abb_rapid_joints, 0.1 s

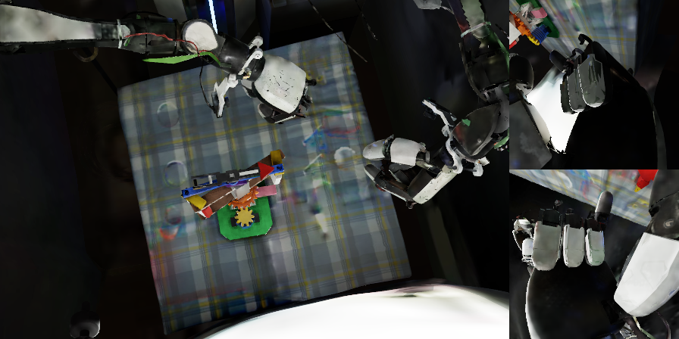R joints -19 -84 45 -79 -24 2, 333 64 60, -33 25 -91, -59 -81 -1, 51, tips 37 115 74, 40 38 80, 22 77 8, 37 76 -6, 51 75 -20. L joints 11 -77 127 -38 65 36, 512 194 145, -7 -99 -10, 51 5 -86, 24, tips 45 -94 67, 42 -43 69, 27 -70 9, 41 -69 -5, 55 -66 -17. Camera 666 -52 1104, -19 5 -98, 23 97 0
T_ROB_R: MoveAbsJ [-19.3,-83.5,45.1,-78.9,-24.0,1.8], vmax, fine, tool0;
T_ROB_R: g_MoveTo 51.1;
T_ROB_R: Set_thumb [37.1,114.6,73.6];
T_ROB_R: Set_index [40.0,38.1,79.9];
T_ROB_R: Set_middle [21.8,77.4,7.5];
T_ROB_R: Set_ring [37.4,75.9,-5.5];
T_ROB_R: Set_little [51.2,75.0,-19.6];
T_ROB_L: MoveAbsJ [10.6,-77.4,127.0,-37.5,65.5,36.2], vmax, fine, tool0;
T_ROB_L: g_MoveTo 23.7;
T_ROB_L: Set_thumb [44.6,-94.1,67.4];
T_ROB_L: Set_index [42.3,-43.1,68.7];
T_ROB_L: Set_middle [26.6,-70.1,8.6];
T_ROB_L: Set_ring [41.1,-68.6,-4.9];
T_ROB_L: Set_little [55.0,-66.2,-17.4];

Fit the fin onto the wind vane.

T_ROB_R: MoveAbsJ [-19.8,-83.7,45.3,-79.6,-23.6,2.2], vmax, fine, tool0;
T_ROB_R: g_MoveTo 57.8;
T_ROB_R: Set_thumb [37.2,114.4,73.6];
T_ROB_R: Set_index [40.0,38.3,79.9];
T_ROB_L: g_MoveTo 29.6;
T_ROB_L: Set_thumb [44.6,-93.2,67.2];
T_ROB_L: Set_index [42.3,-44.0,68.4];
